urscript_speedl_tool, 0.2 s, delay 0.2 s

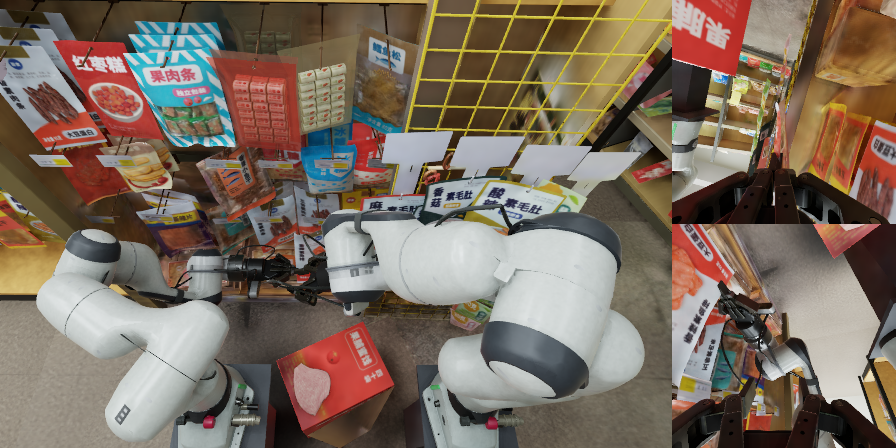R -93 978 409, -71 68 18, -28 -4 -96, 50. L -106 1224 550, 100 2 0, 0 27 96, 1. Camera 1682, 1 86 51, 100 -1 0

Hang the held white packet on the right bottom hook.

speedl(in_tool([0.001, -0.005, -0.003, 0.05, -0.01, 0.07]), a=5) # right
rq_move(111) # right
speedl(in_tool([-0.005, 0.019, 0.017, -0.02, 0.01, 0.00]), a=5) # left
rq_move(255) # left
